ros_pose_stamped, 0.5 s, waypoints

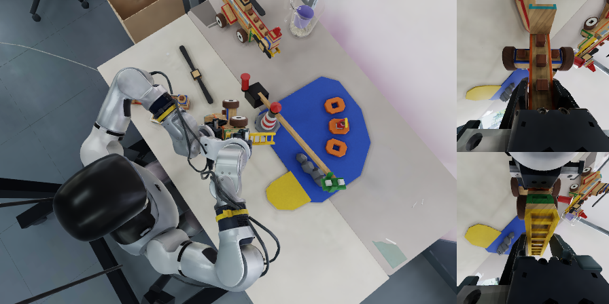R 309 -37 243, 51 25 -82, 54 65 53, 31. L 300 42 157, 68 2 -73, 55 65 53, 31. Camera 177 -135 900, 11 15 -98, 78 -63 0
right_pose: {position: {x: 0.3085, y: -0.0367, z: 0.2431}, orientation: {x: 0.355, y: 0.886, z: 0.221, w: 0.199}}
right_gripper: {position: 0.0313}
left_pose: {position: {x: 0.2997, y: 0.0418, z: 0.1566}, orientation: {x: 0.386, y: 0.846, z: 0.165, w: 0.328}}
left_gripper: {position: 0.0314}

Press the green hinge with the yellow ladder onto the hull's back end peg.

right_pose: {position: {x: 0.3090, y: -0.0400, z: 0.2409}, orientation: {x: 0.356, y: 0.888, z: 0.221, w: 0.189}}
right_gripper: {position: 0.0000}
left_pose: {position: {x: 0.2999, y: 0.0418, z: 0.1570}, orientation: {x: 0.386, y: 0.846, z: 0.164, w: 0.329}}
left_gripper: {position: 0.0000}
